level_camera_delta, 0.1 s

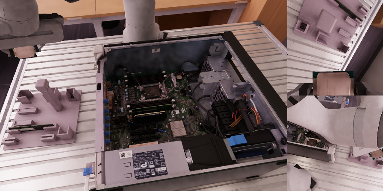R -340 326 400, -42 89 17, -78 -27 -56, 52. Camera 510, -1 81 59, 100 1 0

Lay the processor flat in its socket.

R537456502500513492490
